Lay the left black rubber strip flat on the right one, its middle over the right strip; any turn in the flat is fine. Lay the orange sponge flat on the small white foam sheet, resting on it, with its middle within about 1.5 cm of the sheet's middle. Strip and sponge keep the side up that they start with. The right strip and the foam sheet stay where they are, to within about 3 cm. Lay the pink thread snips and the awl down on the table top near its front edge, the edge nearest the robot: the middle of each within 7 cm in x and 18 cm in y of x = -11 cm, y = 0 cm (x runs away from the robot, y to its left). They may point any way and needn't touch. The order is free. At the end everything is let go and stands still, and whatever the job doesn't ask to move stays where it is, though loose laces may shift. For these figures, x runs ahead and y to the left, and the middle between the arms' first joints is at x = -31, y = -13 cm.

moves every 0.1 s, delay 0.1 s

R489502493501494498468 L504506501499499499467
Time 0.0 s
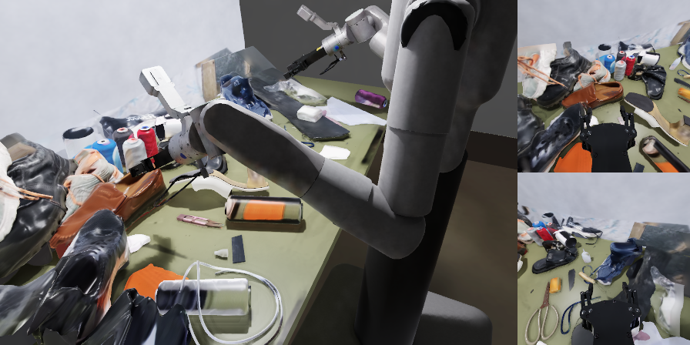C531 R518599570420557518520497598071e624594511 L442602425439556556569503572070e552598374

R479505485503488495468 L508512502499499498467
R472509482506481492479 L515522505498498496480
R470513481507476491495 L518528506496496494500
R474520486507475490500 L523533509496495492500
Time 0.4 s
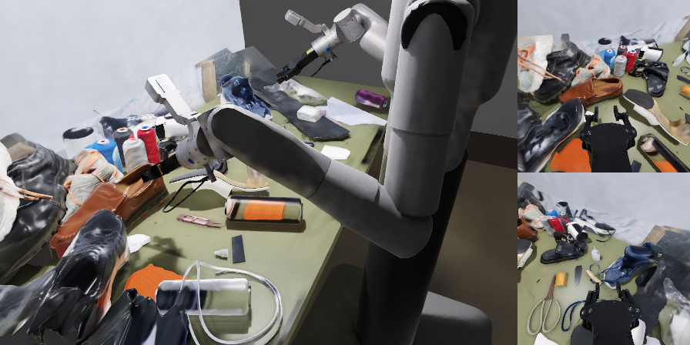C531 R510603563422563503498492600039e622591520 L445608425439560553567502574038e555599375

R477525489507476490500 L525535509495494492500
R482529492507476490500 L526537510495494492500
R484532494507476490500 L526537511496494492500
R487534497507476490500e474474532 L524533509496495492500
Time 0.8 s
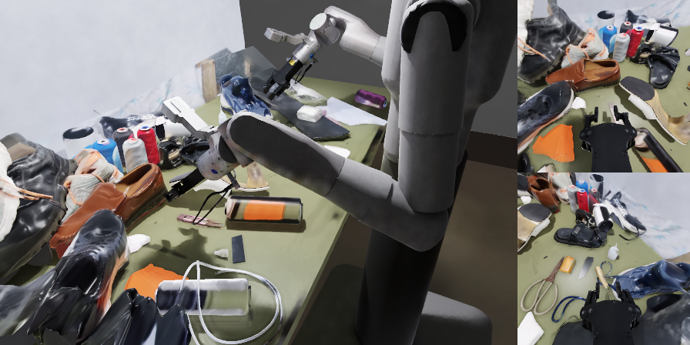C531 R501615556435574483460486591039e614583535 L454622428442570542559501580038e564600380

R488534496506476490500e470473529 L522529509496496493500
R494530503506482492500 L516522507498497495500
R494526503505487495500 L513517506499499497500
R496515500502493497500 L506509502
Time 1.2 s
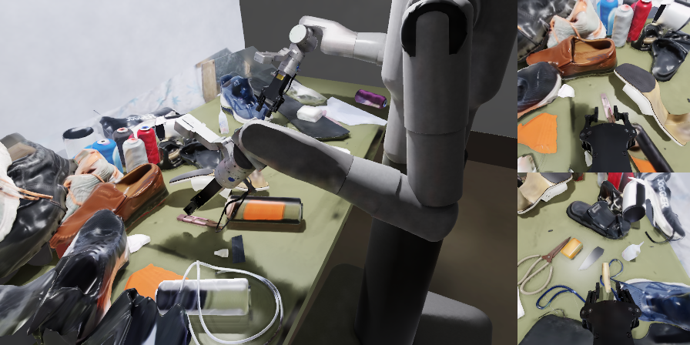C531 R498628554450582472435486574039e605575544 L461632430445576536555500583038e570600385

R497503498e495495504 L503504501
R498498500e500495504
R501500503
hold
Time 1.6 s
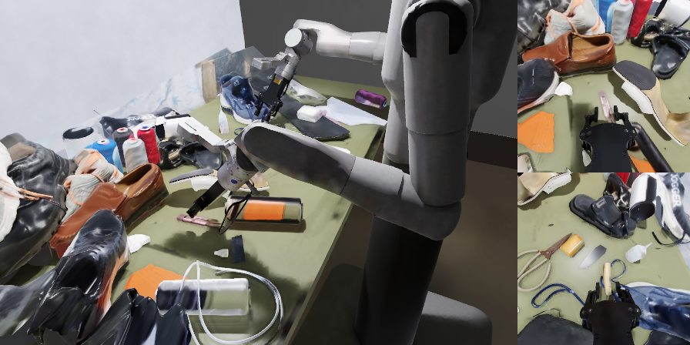C531 R497631554454584471430486570039e601574545 L463634431446576535555500584038e571600386

hold
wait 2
R494507497 L495510503500499500500
R489514494500498500500 L489519506500497500500
R486520489 L488520507
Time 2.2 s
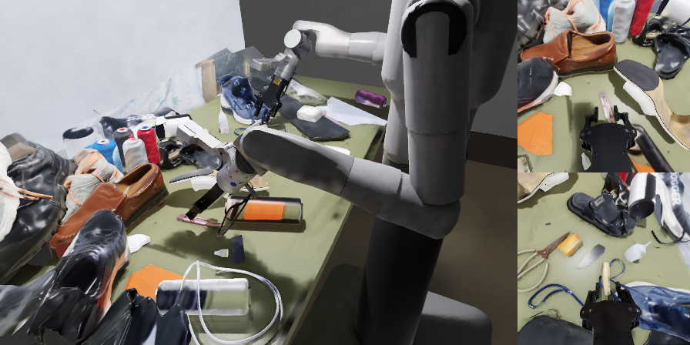C531 R497632555454584471430486570039e601573545 L462636431445576535555501584038e571600387

R485522489 L488516507
R489518490e488498498 L490511505e490501498
R492512492e492496501 L493508505e491501494
R497505499501499500472 L496504501500500500470
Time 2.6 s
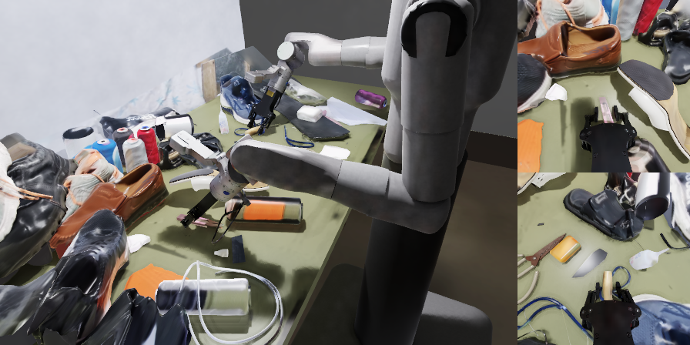C531 R491641550455584470429486569039e595574542 L457643434445576534552500585038e568601390

R499501499500499500472 L500503500500500499470
R499500499500500500482 L501502498499500499482
R499500498500500500488 L500501498500500500491
R499500498500500500488 L500501499500500500491
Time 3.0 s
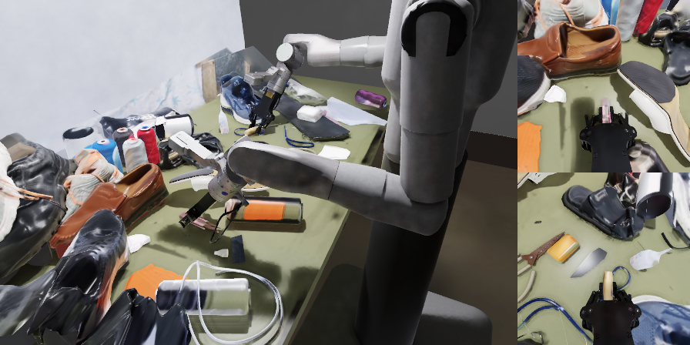C531 R491642551455584470428486568023e594573543 L457643434445576534553500585018e567601390

R500500498500500500488 L500501499500500499491
R501488498 L505488494
R502477498 L510475490
R503472498 L512470486
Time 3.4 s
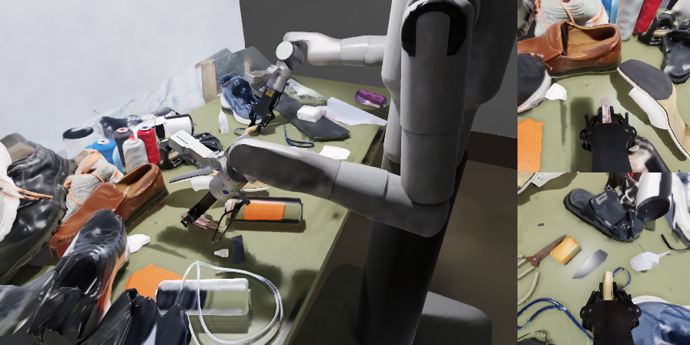C531 R491640550455584470428486568023e594573543 L458642434446577534553499585018e567601389

R505473497 L513473483
R504485498 L508485489
R502496501e503494506 L501493497
R502501501e501495505 L500498501
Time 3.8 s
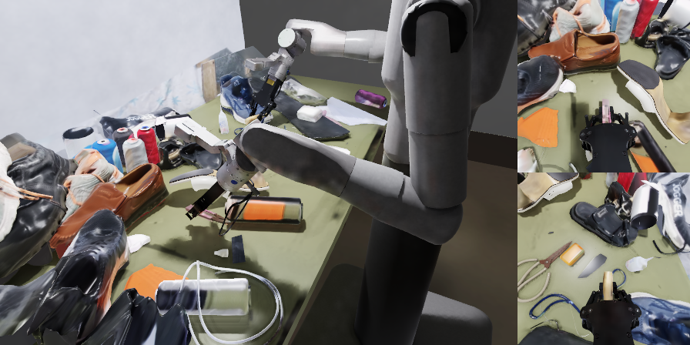C531 R492631548455584470428486568023e598572546 L463633428446577534552500585018e570600383

R501499504 L499497501
R500499502 L499497501
L499497501
L499498501
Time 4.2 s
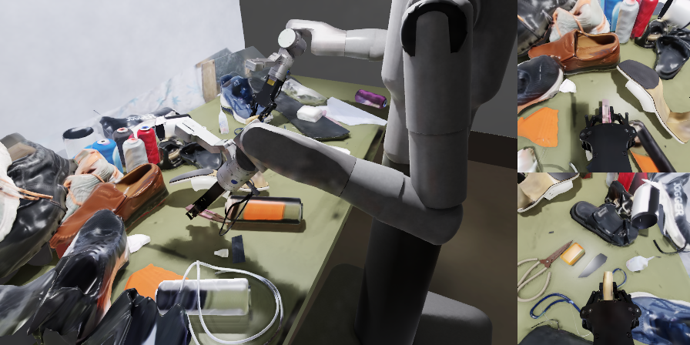C531 R492631549455584470428486568023e598571546 L463633428446577534553500585018e571600383

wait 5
R505499489 L506498496
R509499477 L511497493500502500490
R517500460499498500490 L520496487499508500490
R523500448499497500490 L526494482499512500490
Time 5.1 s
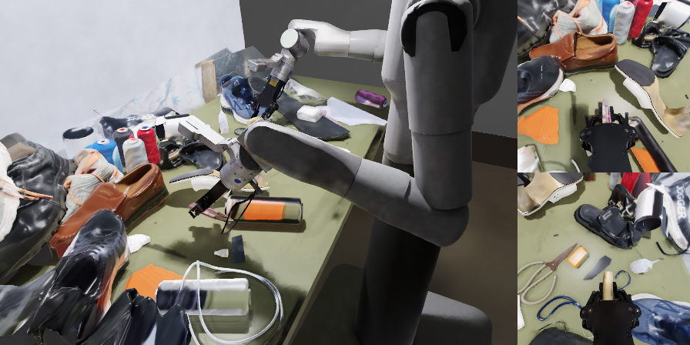C531 R495630542455584471429485569023e602572546 L466631427447576537556499583018e573599379

R526501442500497500490e529506497 L532495476498514500490
R527502440500497500490e526506496 L536496475498516500490
R529503439500496499490 L539498476498517500490
R528502438499496499490 L540499477498517499490
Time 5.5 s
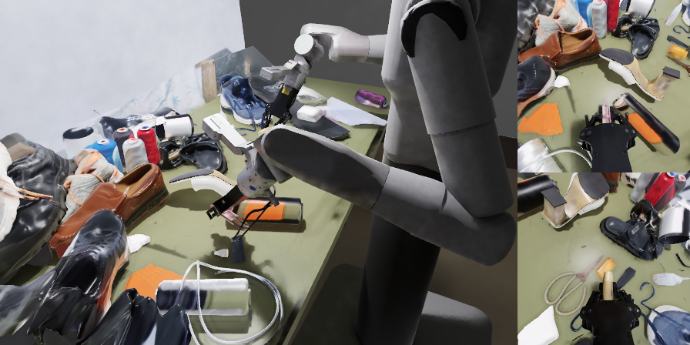C531 R503629523455584470427485567023e612575545 L477628421454576547571499571018e579593364

R527502438499497499490 L542503481498516499490
R526501438499497500490 L542506484498516500490
R526501436499496500490 L544511488499517499490
R527501436499497500490 L543513490499517499490
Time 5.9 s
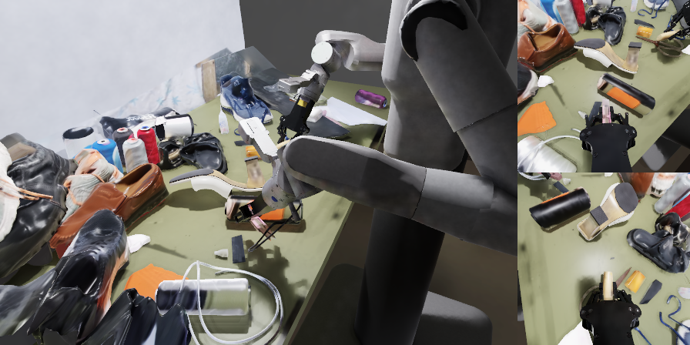C531 R515630496457584468424485564023e618580539 L495628415469575558588501547018e590580350

R526502436498497500490 L536518492498514498490
R526504436498496500490 L530521493498512498490
R524508442499497500490 L519523496499508499490
R522510446e508517468 L511526497500504499490
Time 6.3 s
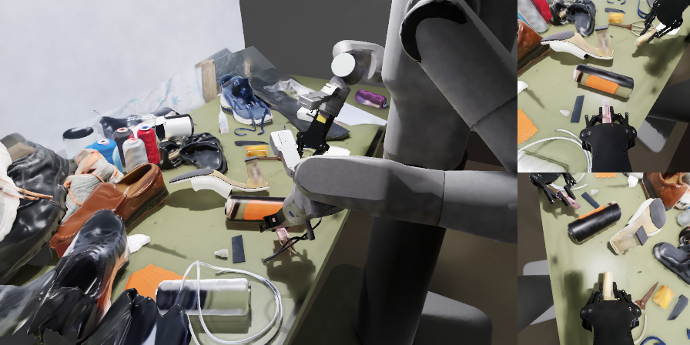C531 R524631475457584467423485561023e621584533 L508633413480576562596501529018e594573345

R514518465e511513472 L505521499e495499495
R508525479497499499490 L502516500e494500496
R504524495 L502512500
R503517498 L501510500
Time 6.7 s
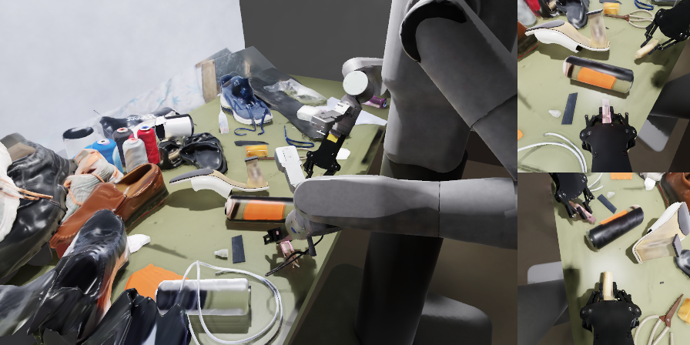C531 R529639461458584465421485560023e625589523 L510641412483576563597500526018e593572344

R500508499 L501506500
R500503499 L501503500
hold
hold
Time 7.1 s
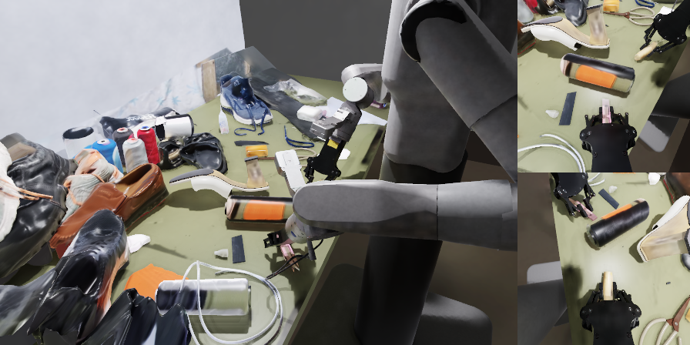C531 R530642461458584465421486560023e626589522 L510643412483576563597500526018e593572344

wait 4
R500501500500500499516 L500500500500500499520
R500501500500500499516 L500500500500500499520
R500500500500500500512 L500500500500500500515
R499498499
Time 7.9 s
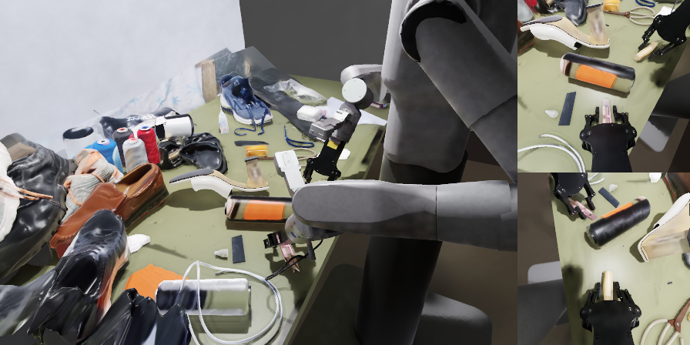C531 R530642461459584465421486560037e626590522 L510643412483576562597500526035e593573344

hold
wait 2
R500487500 L501494500
R500475500 L501488500
R493471512500503502514 L498479500
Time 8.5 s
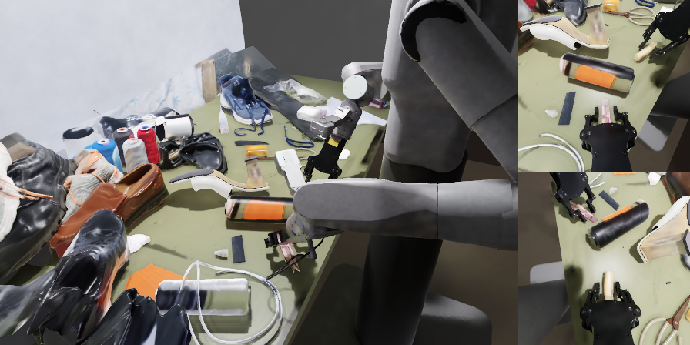C531 R530639460459584465421487560038e625589522 L511642412484577562597500526037e593572344

R488474523499506502514 L497474499
R479483541497515502509 L491476498500502501500
R472489554495522504500e519505479 L486480496501504501500
R473496558493525503500e520508469 L474484494502505502500
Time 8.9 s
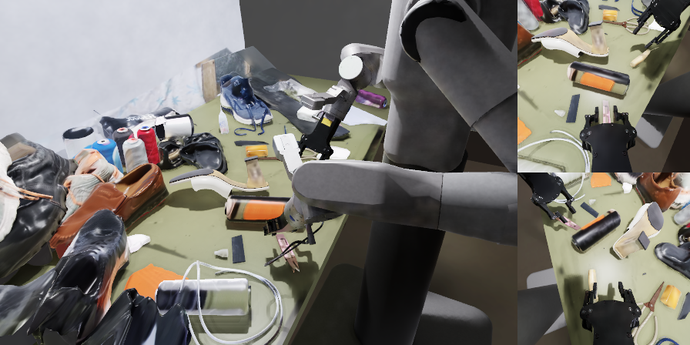C531 R523629472451581469432486572051e626589523 L509633412485576563597499524037e591571342

R476501555492526502500 L466488491502505502500e460499481
R474503557493526503500 L461495490502505502500e453496479
R473503557492525503500 L460503487501506502500
R474504556492525503500 L465508490502506501500
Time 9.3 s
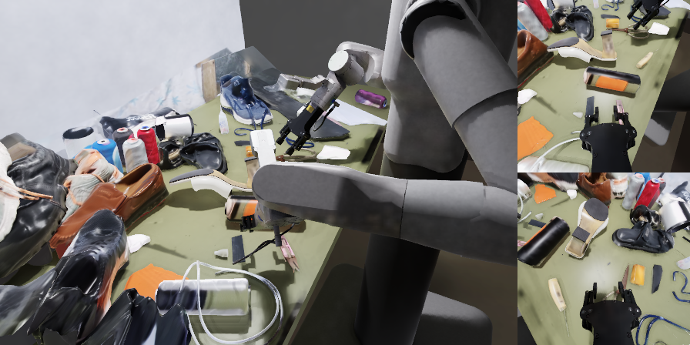C531 R511628496438576481463492593052e629593511 L497630409489574567599499517037e577571336

R474504554493524504500 L471509493502505501500
R480507538495516503500 L481510497501503501500e473492491
R486510526497509501500 L489510499e480488490
R493507513499504500500 L497508497
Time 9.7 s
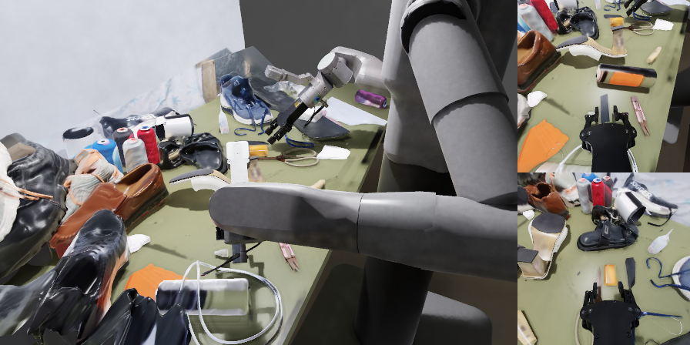C531 R502631515431572493490499599052e624596502 L487634406492572569599500511037e565571333

R497502505 L500503499
hold
hold
L499499501
L499499501
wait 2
R496504500 L498501509
R492508499 L497503517
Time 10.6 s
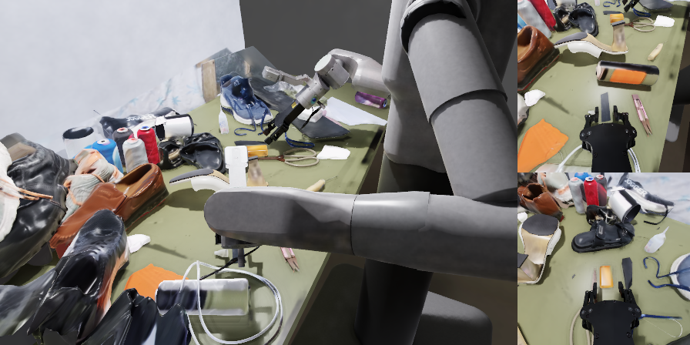C531 R501632517431572495492500600052e621596501 L486635406492572569599500511037e563570332

R487513497 L498509519
R484516496 L498515518
R486515497 L499516511e491505504
R488512498 L500513506e494503502
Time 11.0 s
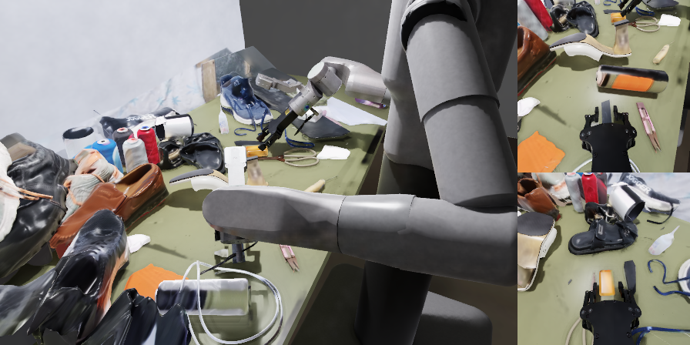C531 R495637516431572495492499600052e617596500 L485640413492572569599500511037e559572334

R491508499 L500510502
R493506499e496499508 L500509502
R497503499500500500475e499499508 L500505501501500500478
R500502501501500500475 L501503500500500499478
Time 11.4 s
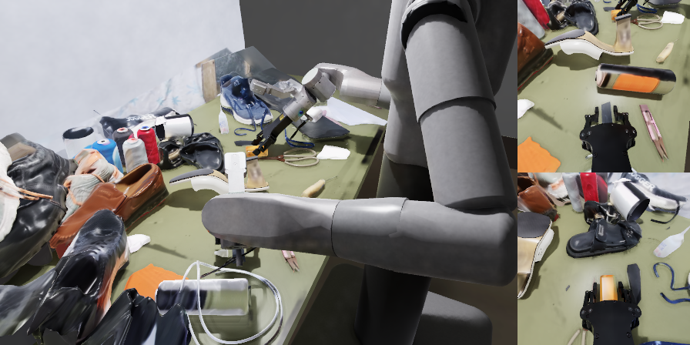C531 R492640515431572495492500600052e614596501 L485643414492572569599500511037e558573335

R501500500500500500484 L501503499499500499486
L500502499499500500492
L501502498500500500492
L501502498500500500492
